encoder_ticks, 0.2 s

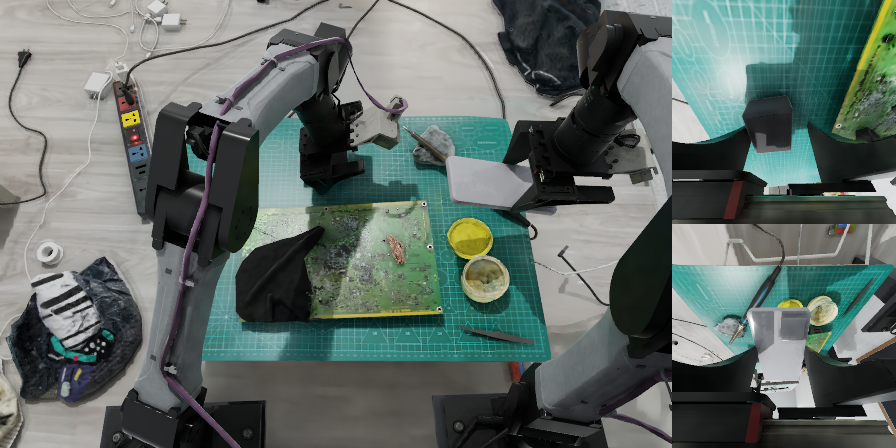R joints -11 101 85 -77 -4 80, 308 -244 139, -3 7 -100, -100 3 4, 72. L joints -23 139 117 -66 17 68, 419 30 21, -9 -29 -95, -100 4 8, 86. Camera -15 9 721, 42 1 -91, -3 -100 -2
1919,3196,3014,1175,2003,2962,72,1782,3632,3377,1300,2246,2821,86

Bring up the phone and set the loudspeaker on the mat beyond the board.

1919,3196,3014,1175,2003,2962,31,1793,3499,3314,1341,2230,2873,85
